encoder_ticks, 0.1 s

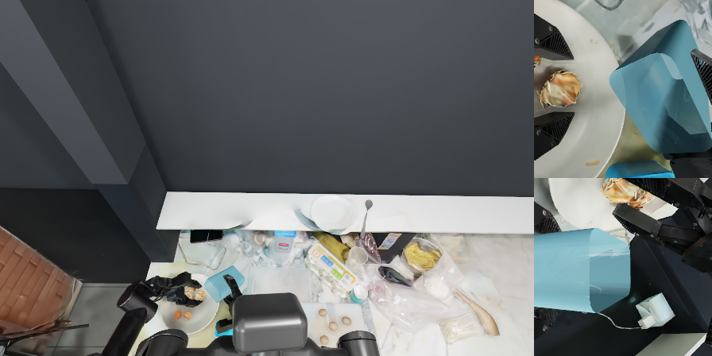R joints -5 -6 62 -78 49 16 -25, 375 173 77, 83 55 -12, 35 -35 87, 59. L joints 10 47 -6 -95 -6 3 -65, 330 284 26, 11 -57 -81, -98 -18 -1, 61. Camera -53 10 1303, 65 -2 -76, 0 -100 3
1993,1974,2759,1166,2604,2233,1767,59,2166,2585,1985,972,1985,2085,1303,61

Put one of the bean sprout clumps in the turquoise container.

1993,1974,2759,1166,2604,2233,1767,18,2160,2582,1978,976,1982,2088,1303,19
